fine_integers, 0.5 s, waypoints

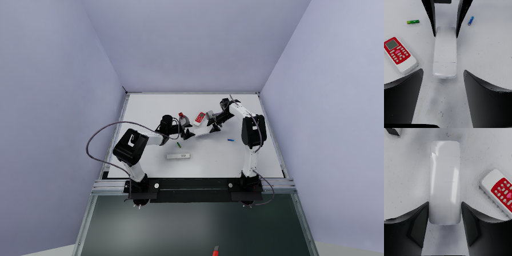R 356 -109 81, -22 78 -58, 96 28 2, 50. L 326 6 116, 28 -94 -21, -96 -28 1, 65. Camera -171 21 957, 52 -1 -85, -1 -100 1
35581,-10882,8119,-13643,-18397,-7235,4965,32609,552,11558,15941,-11840,12826,6509

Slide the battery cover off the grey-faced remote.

35731,-10928,8311,-13640,-18474,-7296,652,32847,-756,8780,15799,-12079,13111,6642
